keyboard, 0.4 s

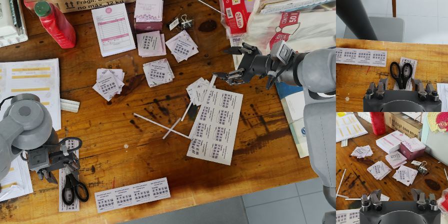R 141 1081 392, -64 71 30, 43 0 90, 69. L -258 1094 87, 9 94 -32, -96 0 -28, 54. Camera 1200, 0 97 23, 100 0 0

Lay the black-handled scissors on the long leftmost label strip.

esc
